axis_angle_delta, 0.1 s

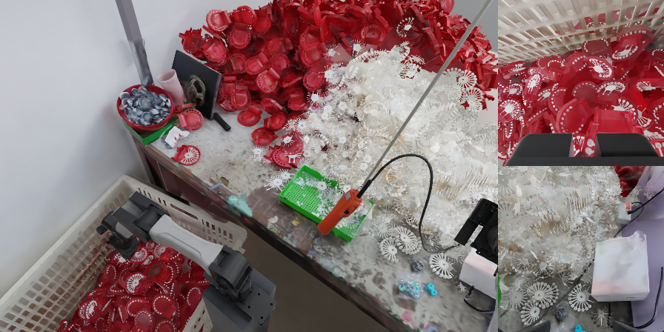R 340 -197 659, 72 2 -69, 3 -100 0, 74. L -94 690 95, -23 35 -91, 97 8 -21, 0. Camera -202 7 1302, 49 39 -78, 62 -78 0

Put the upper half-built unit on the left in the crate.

right position: 0.0 0.0 0.0; rotation: -0.26 0.85 0.47 0.1
left position: 0.1 -0.8 -3.7; rotation: -0.74 -0.37 -0.56 1.8; gripper: 0.0
